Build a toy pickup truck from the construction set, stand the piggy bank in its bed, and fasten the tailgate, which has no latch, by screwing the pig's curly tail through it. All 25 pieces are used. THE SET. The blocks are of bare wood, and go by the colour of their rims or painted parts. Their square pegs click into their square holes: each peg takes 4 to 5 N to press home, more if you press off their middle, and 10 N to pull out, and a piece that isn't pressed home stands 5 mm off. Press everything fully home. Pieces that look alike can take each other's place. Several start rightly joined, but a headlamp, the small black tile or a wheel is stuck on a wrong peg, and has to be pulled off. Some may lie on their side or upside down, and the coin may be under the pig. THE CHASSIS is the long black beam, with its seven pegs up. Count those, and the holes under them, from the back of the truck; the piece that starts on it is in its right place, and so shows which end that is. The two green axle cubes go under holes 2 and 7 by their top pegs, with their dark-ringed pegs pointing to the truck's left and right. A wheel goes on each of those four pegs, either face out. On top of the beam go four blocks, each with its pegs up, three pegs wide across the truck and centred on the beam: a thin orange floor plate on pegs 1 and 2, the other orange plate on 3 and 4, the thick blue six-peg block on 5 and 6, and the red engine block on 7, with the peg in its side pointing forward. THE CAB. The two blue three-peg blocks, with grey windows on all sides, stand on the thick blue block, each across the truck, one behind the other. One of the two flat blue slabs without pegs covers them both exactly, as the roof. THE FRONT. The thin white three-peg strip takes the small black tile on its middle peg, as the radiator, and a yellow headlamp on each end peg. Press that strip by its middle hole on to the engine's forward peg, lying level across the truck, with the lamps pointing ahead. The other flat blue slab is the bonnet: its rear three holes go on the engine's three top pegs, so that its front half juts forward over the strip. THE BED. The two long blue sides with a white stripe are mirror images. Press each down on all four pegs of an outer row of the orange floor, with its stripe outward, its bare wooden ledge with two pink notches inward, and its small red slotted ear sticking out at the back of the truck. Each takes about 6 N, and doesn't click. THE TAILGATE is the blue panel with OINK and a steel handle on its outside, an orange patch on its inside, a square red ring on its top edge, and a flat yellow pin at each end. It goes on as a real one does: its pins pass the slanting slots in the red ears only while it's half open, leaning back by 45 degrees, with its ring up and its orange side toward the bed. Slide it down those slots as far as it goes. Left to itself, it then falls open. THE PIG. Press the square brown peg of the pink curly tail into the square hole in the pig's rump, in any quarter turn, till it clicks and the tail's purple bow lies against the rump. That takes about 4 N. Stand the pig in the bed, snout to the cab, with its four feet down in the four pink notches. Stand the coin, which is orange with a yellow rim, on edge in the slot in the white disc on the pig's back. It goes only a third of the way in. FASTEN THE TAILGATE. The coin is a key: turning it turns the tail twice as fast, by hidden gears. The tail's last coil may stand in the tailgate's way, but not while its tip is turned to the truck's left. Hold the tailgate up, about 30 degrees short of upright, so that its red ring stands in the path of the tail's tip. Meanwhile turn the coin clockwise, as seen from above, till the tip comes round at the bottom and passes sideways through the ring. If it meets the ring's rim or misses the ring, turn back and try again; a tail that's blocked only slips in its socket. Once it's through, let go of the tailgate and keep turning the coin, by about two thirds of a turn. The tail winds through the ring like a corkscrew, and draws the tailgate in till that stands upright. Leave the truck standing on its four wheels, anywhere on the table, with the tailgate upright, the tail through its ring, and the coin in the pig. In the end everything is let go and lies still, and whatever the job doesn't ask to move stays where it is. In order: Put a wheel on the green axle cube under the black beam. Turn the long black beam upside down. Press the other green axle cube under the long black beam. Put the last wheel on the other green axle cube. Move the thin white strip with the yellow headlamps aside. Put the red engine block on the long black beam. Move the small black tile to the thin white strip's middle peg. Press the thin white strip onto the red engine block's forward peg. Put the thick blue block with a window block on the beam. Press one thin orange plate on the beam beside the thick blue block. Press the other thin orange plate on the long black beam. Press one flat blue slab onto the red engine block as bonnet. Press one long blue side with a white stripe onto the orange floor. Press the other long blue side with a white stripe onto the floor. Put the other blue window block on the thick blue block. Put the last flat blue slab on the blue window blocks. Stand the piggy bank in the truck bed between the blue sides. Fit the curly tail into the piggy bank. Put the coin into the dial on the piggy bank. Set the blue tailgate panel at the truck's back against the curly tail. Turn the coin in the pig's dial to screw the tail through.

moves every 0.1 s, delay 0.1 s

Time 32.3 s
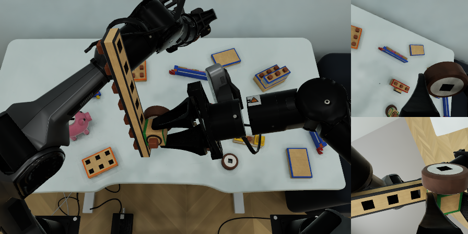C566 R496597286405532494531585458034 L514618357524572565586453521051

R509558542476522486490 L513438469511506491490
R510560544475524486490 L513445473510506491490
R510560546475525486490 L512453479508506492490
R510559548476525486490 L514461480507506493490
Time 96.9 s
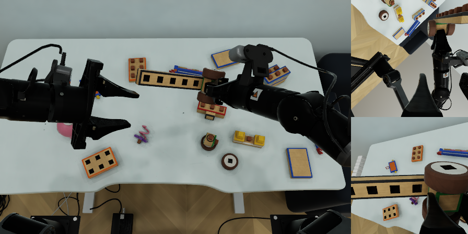C566 R525632328449564557585545526031 L486605304579558521523441577048

R505485511519493489490 L523525523489499490500
R504486509516494491490 L524526516491501494500
R503485509518494491490 L517517510494501496500
R503483509520493490490 L508509506497499497500
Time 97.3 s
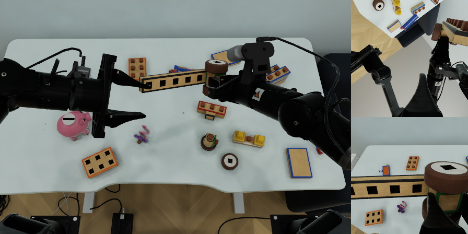C566 R527630331452560563587530538031 L492612310583554515519448583048

R503480509522492489490 L503504504
R502479509522491488490 L502503503
R501478508522491488490 L502503503
R500477508522491488490 L502503502
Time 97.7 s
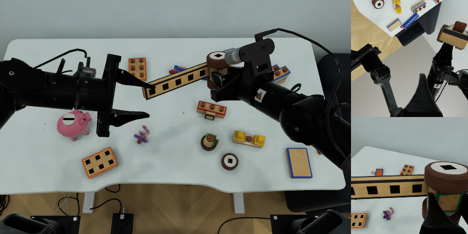C566 R528627333453554570587513548031 L492612310583553515518448583048

R499477507522491488490 L501503502
R498476506523491488490 L501503503
R497476504523491488490 L501503503
R497475502523491488490 L501503503
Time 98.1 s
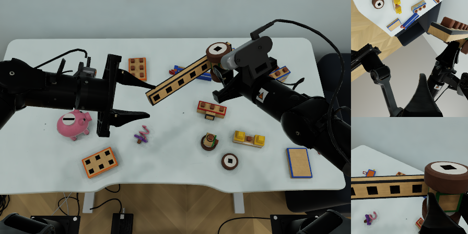C566 R529623336453545576581487557031 L492612310584553515518448583048

R495475501522491488490 L501503503
R494474500522491488490 L501503503
R493474499522491489490 L501503502
R492474497522491489490 L500503502
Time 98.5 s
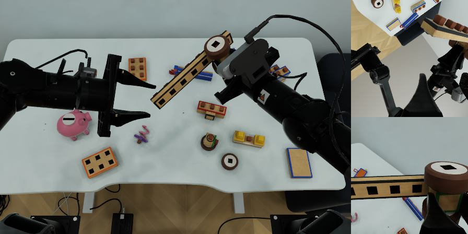C566 R529618337451535580572465560031 L493612310584552515517448584048

R491475496522490489490 L500502501
R491475494522490489490
R490475493522490489490
R489475492522490490490
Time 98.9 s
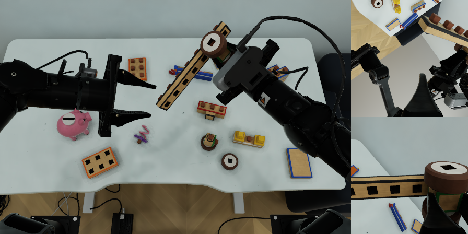C566 R527613337447526581560444557031 L493613311584552515517448584048

R488475490522490490490
R487476488522489490490
R487476487522489490490
R486477486522489490490
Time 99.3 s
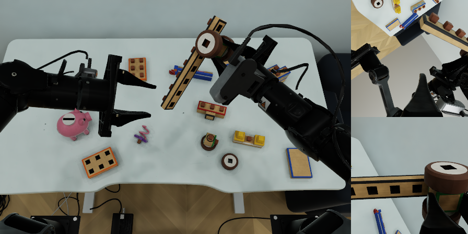C566 R525607335442517580546426549031 L493613311584552515517448584048

R486478484522489490490
R487479483522490490490
R486480481522489490490
R485481480522489491490
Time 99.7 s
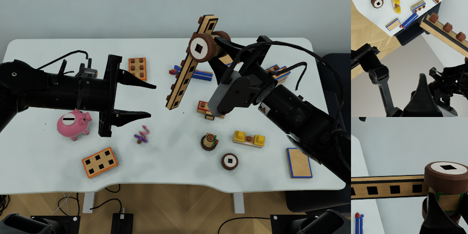C566 R522603332435508576531412536031 L493613311584552515517448584048

R485481478522489491490
R485482477522489491490
R485483476521488491490
R485485475521488491490
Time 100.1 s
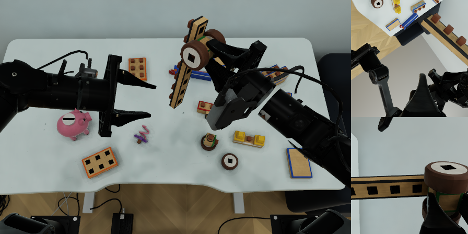C566 R518599328428501569516403518031 L493613311584552515517448584048

R486487475520488492490
R488488476518490494490
R489490478515491495490
R493492485510494498490
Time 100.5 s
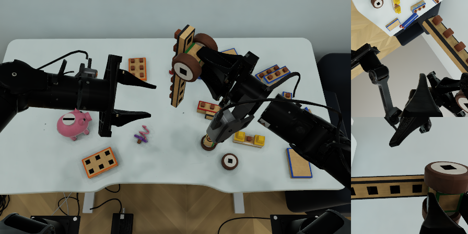C566 R514596322421496561506400501031 L493613311584552515517448584048

R494493486508494498490
R494493486508494499490
R494493485509494498490
R494493485509494498490
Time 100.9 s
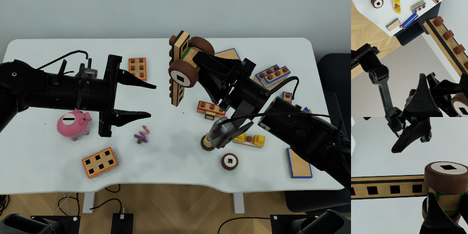C566 R513596320418494557503400494031 L493613311584552515517448584048

R495493486509494498490
R495494487507495499490
R496494489505496500490
R498495492503497501490
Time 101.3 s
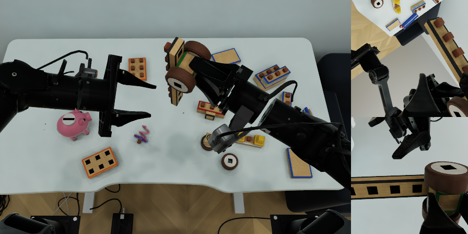C566 R512595317416494554500401488031 L493613311584552515517448584048

R499495494502498501490
R499495494502498501490
R498495494502498502490
R499496495
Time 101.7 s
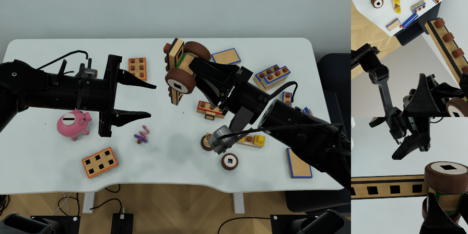C566 R512595317416493554499401487031 L493613311584552515517448584048

R499496495
R499495495
R499495495
R499495496
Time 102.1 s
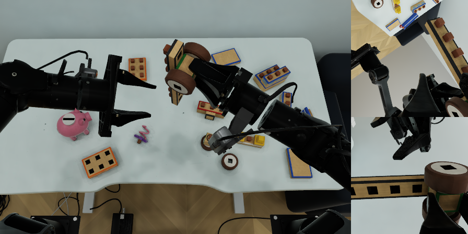C566 R512595317416493553499401486031 L493613311584552515517448584048

R499495496
R499495496
R499495496
R499495496
R499495496
R499496496
R500497497
R500498498
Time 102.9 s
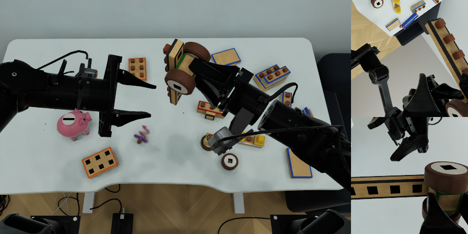C566 R511594316415492553501401486031 L493613311584552515517448584048

R500498498
R500498499
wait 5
R496498489506496497490
R492498480511492494490
R489499473516490492490
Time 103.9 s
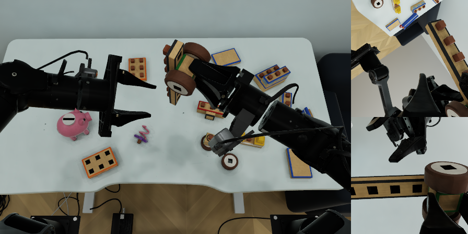C566 R511593315414491551501401483031 L493613311584552515517448584048

R489501471519489491490
R490503472519489492490
R492505475517490493490
R494505479514492494490
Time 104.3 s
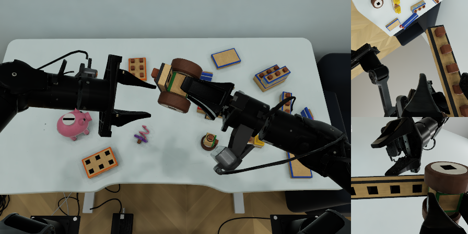C566 R507592305407489536496407463031 L493613311584552515517448584048

R497504487509496495490
R498504490507497496490
R498505491507497496490
R497505491507496496490
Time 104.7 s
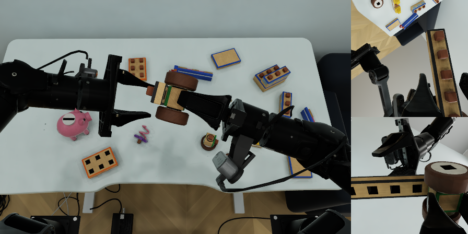C566 R506592301405490531495411454031 L493613311584552515517448584048

R497505490507496497490
R498505491506497497490
R498505491507497497490
R499505494505498497490
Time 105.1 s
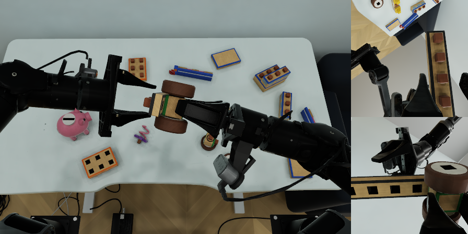C566 R506593298404490526495414449031 L493613311584552515517448584048

R499504496504499498490
R499504498
R500503500
R500503500
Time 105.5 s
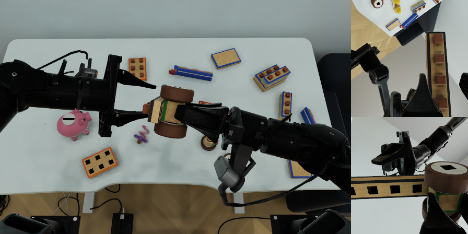C566 R505593297403490524495416446031 L493613311584552515517448584048

R500503501
R500503501
R500503501
R500503501
R500503501
R500503501
R500502501
hold
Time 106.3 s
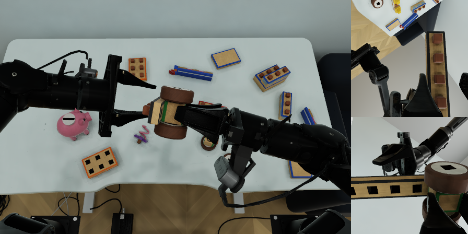C566 R505593297403490524495416445031 L493613311584552515517448584048

hold
hold
L506503501
L512507503501500501500
L516509503
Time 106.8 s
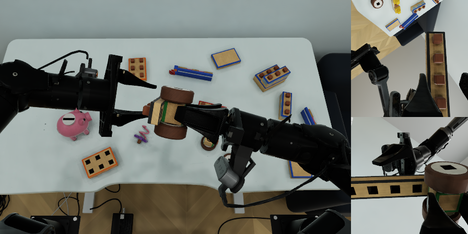C566 R505593297403490524495417445031 L494614311584552516517448584048

L516509503
L514507502
L509504501
L508503501
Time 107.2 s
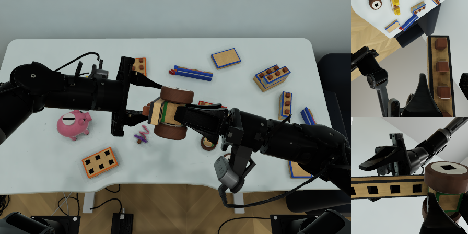C566 R505593297403490524495417445031 L498616312583553516517448584048

L508503500
L509503500
L509503500501500500500
L509503501
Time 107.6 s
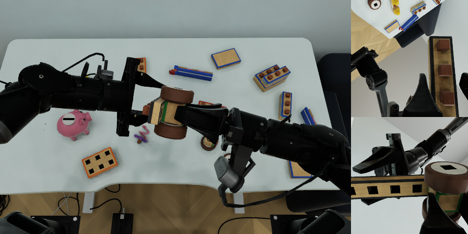C566 R505594297403491524494416445031 L501617313583553516517448584048

L507502500
L504501499
L502500499
L502500499
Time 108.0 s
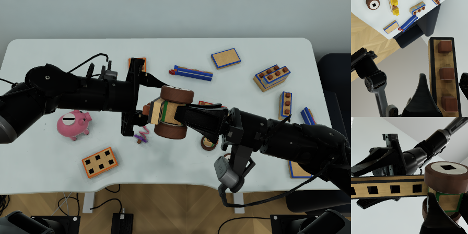C566 R505594297403491524494416445031 L502618313583553517516448584048

L502500499
L502500499
L502500498
L501499498
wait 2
L501500499500500500460
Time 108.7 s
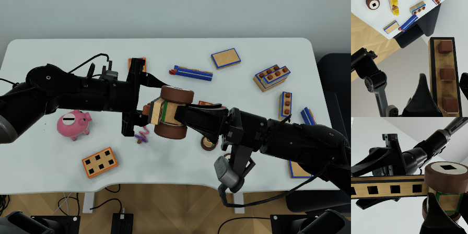C566 R505594297403491524494416445031 L502618313583553517517448584048

L501500499500500500460
L501500499500500500467
L501499499500500500470
L500499499500500500470
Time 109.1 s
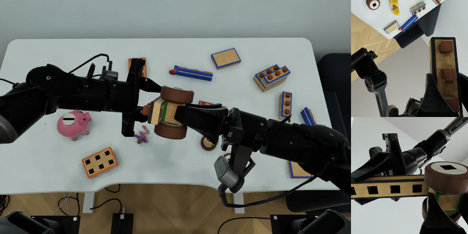C566 R505594297403491524494417445031 L502618313583553517517448584031

L500499499500500500470
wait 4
R500500500499500500514
R500500500499500500512
R500500500499500500510
hold
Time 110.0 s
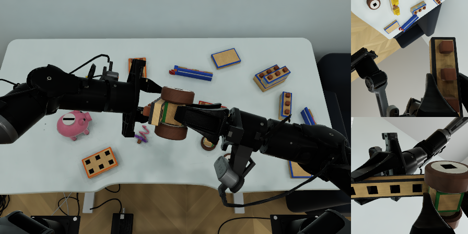C566 R505594297404490525494416446042 L502619313583553516517448584031

hold
hold
hold
hold
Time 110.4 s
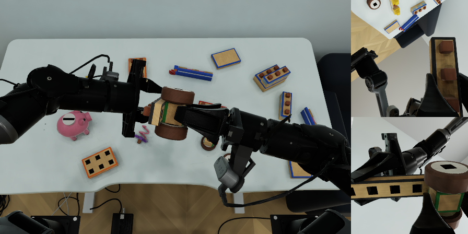C566 R505594297404491524495416446042 L502619313583553516517448584031

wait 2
R512502498 L489509506503499505490
R523504495 L479519511506498509490
R526506494 L476522512506498511490
R527506491500500499500 L471527513507498513490
R529505492501502498500 L468528513508498514490
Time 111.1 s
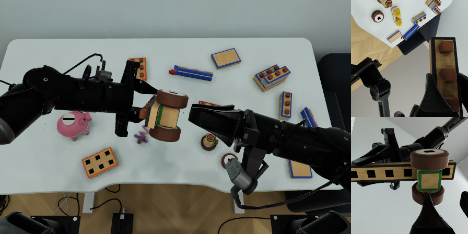C566 R513594296404490526494416445042 L496624315577560521521446581031

R526505494500502498500 L471524511507499512490
R522502507498507499500 L470524510507499513490
R519500520496511500500 L467525509507500514490
R516499524496512500500 L470523508507500513490
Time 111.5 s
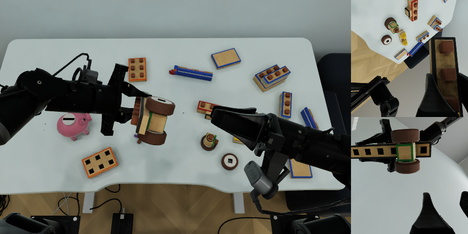C566 R521593297406491533489416446042 L486632318568569526528443578031

R515498532494514501500 L468523507506500513490
R514495537493515502500 L465524507506500514490
R513495536493514503500 L468522506505501513490
R514495539492515504511 L466523504505501514490
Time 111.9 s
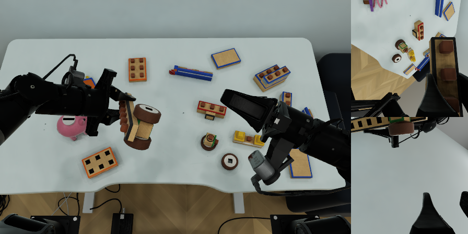C566 R525591306412492546483414452042 L476639320557576530536443574031

R513497542490515504511 L463523503505502515490
R512499539490513504506 L466521502505502513490
R512501539489513505500 L464521501504502514490
R511502539489513505500 L463522500504503515490
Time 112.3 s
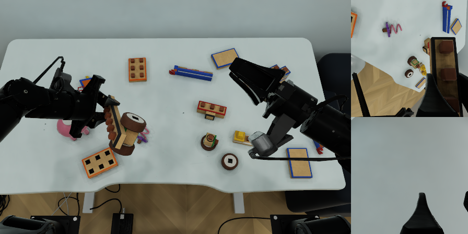C566 R529590318420493559480409463052 L466646320547582533545446571031

R510503536489512505500 L466520499503502514490
R511506539488513505500 L478513499502502509490
R512509542486514505500 L489507500501501505490
R510507532489511504500 L495503500
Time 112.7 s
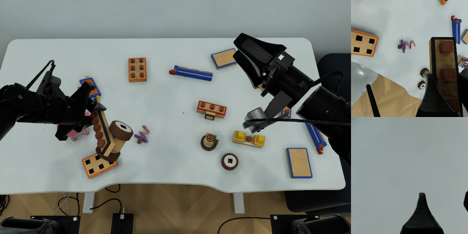C566 R533592330429498571481404478052 L458650320538586534552450569031

R510511533488512505500 L497502500
R510514536486513505500 L498502500
R511519541483515506500 L498502500
R512522542482515506500 L498502500
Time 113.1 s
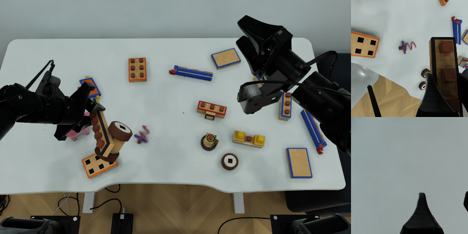C566 R536596340440505580484401494052 L458650320538586534553450569031

R510527539482515505500 L498502500
R509530536481515505500 L498502500
R507533533481515504500 L498502500
R506535530481514504500 L498501500
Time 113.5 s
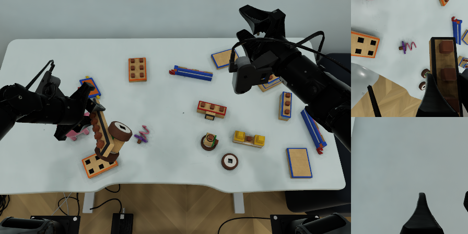C566 R538603350452517586489402514052 L458650320538586534553450569031

R505538526480514504500
R504540523480514503500
R502542519480513502500
R501544515480513502500
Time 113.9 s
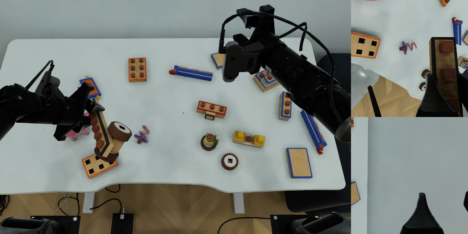C566 R540616358466537587497408538052 L457651320537586534553450569031

R499546511479513501500
R498546508479512501500
R497547504479512500500
R496548500479511499500
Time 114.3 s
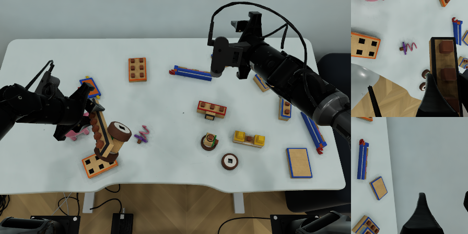C566 R539631361477556580506419558052 L457651320537586534553450569031

R495549496479510498500
R495549493479510498500
R497534494486507498500
R496533492486507498500
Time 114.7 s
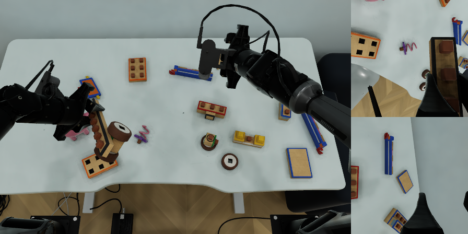C566 R537645358487573568511433574052 L457651320537586534553450569031

R495535489485507497500
R496529491487506498500
R495532487485506497500
R495535484484507496500
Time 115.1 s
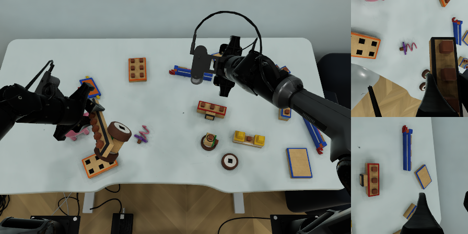C566 R536654355493582557515444582052 L457651320537586534553450569031

R495529486487506497500
R495531482486506496500
R495533480484506496500
R496528483487505496500
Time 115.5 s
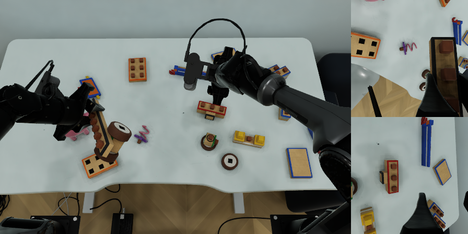C566 R534663349500590544519457588052 L457651320537586534553450569031

R496530479485505496500
R495531476484506495500
R495527479486505495500
R496528475485505495500
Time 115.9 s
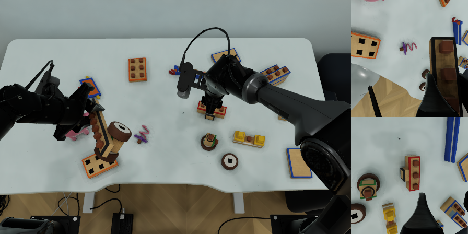C566 R532671342507596528524471593052 L457651320537586534553450569031

R496529472484505494500
R497525475486504494500
R497527472485504494500
R498526471485504494500
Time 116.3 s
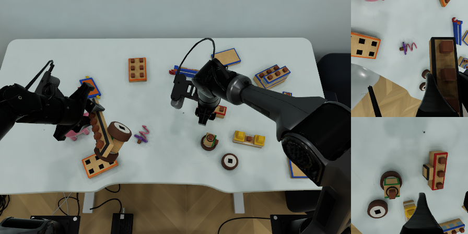C566 R530678335512598515527482595052 L457651320537586534553450569031

R499525473486504494500
R500523476488503494500
R501520480491502495500
R502517484493502496500
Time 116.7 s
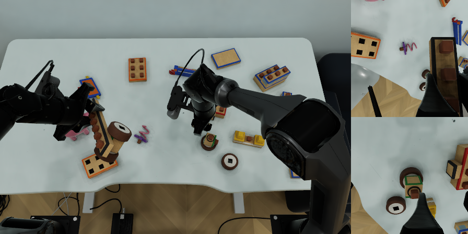C566 R529685327519598500530494595052 L457651320537586534553450569031

R502515487494501497500
R503513489495501497500
R503512489495501497500
R503511490495501497500
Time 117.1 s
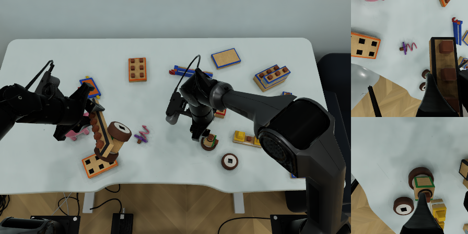C566 R529689324520598496532497595052 L457651320537586534553450569031

R503510490495500497500
R503510491495500498500
R503508493496500498500
R502506495497500499500
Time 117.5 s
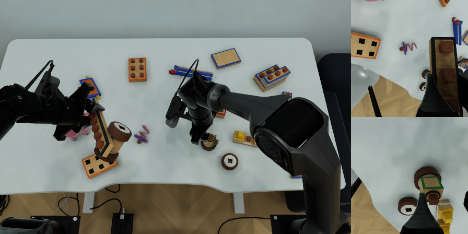C566 R529691322522597492533500594052 L457651320537586534553450569031

R503504496
R503503497
R503503497
R503503498
